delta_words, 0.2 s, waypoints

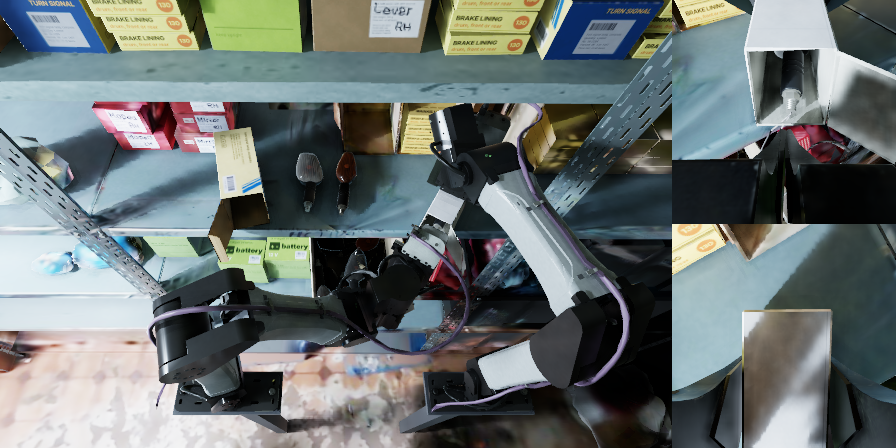R 251 623 476, 37 68 63, 86 0 -51, 55. L 176 661 360, 52 6 85, 85 2 -52, 0. Camera 679, 1 85 52, 100 -1 0

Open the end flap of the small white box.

R left 2 near 5 tipnear 1 ccw 1 close 40 L right 3 up 4 away 1 tipaway 0 open 25
